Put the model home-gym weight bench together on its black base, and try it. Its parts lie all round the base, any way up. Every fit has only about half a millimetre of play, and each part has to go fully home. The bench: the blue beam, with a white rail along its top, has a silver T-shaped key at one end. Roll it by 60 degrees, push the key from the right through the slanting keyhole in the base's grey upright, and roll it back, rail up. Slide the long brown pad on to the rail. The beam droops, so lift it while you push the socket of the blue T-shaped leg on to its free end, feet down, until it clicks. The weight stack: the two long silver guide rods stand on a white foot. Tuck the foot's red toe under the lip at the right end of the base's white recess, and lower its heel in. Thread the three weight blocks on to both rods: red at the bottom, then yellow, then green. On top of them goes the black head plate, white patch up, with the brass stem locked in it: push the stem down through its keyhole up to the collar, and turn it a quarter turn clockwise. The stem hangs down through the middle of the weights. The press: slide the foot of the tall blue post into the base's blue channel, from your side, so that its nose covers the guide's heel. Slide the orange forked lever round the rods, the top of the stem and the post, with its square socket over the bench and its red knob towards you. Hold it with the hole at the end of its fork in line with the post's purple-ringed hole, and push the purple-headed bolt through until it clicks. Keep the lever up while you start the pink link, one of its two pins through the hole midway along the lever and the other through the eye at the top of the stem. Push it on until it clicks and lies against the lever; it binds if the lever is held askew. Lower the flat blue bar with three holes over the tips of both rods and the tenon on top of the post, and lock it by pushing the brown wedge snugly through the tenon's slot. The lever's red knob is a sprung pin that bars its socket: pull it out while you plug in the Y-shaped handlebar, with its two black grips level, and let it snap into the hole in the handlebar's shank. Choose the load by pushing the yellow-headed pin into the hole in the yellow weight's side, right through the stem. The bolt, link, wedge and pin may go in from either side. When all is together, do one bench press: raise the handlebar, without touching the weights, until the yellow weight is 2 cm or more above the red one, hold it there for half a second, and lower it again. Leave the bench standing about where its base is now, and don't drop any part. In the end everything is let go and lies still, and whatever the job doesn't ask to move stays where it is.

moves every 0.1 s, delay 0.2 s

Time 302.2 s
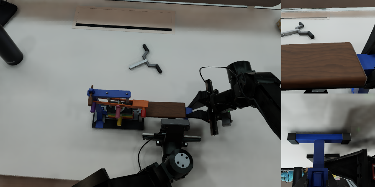C566 R535678319430571499498497400021 L525682322504515599600501496000

R497500500
R497500500
R497500500
R497500500
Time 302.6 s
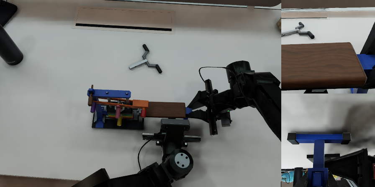C566 R535678319430571499498497400021 L525682322504515599600501496000

R497500500
R497499500
R497499500
R497500500
R497500500
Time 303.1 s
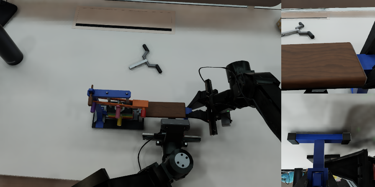C566 R535678319431572500498498400021 L525682322504515599600501496000

R497499500
R498500500
R499500500
R499500500500500500514 L499503500
R499500500500500500512 L500506500
R505494500500500500509 L500508496
R514488501 L500511491
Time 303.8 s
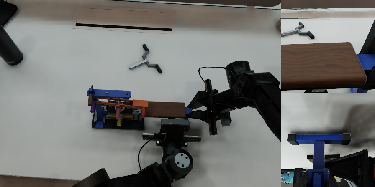C566 R533678319431572500499498400031 L525681321504514599600499496000

R517485501 L499511485
R517486501 L500510482
R514488499 L501509483498501503500
R510492499 L501509489498502503500
